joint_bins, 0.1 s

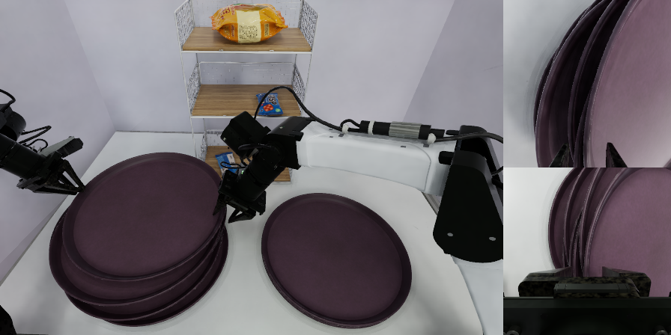R joints 54 128 113 -50 -20 64, 268 66 140, -5 54 -84, 11 84 53, 37. L joints 20 101 78 -70 34 27, 323 416 153, 15 -52 -84, -15 -85 50, 29. Camera -84 5 589, 75 0 -66, 1 -100 1

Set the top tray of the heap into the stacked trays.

128 128 129 128 128 128 101 128 128 128 128 128 128 77
